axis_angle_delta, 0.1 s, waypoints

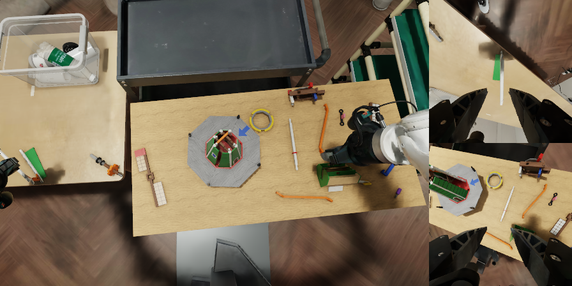R 422 -293 225, 11 23 -97, 33 -93 -18, 45. L 427 618 145, 35 27 -90, -63 78 -1, 39. Camera 308 22 861, 24 -1 -97, -4 -100 0

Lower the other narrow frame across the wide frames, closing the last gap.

right position: -0.1 -0.1 0.0; rotation: -0.03 0.05 -1.00 0.5; gripper: 4.5
left position: 0.0 0.8 -0.2; rotation: -0.93 -0.22 -0.31 0.1; gripper: 4.0
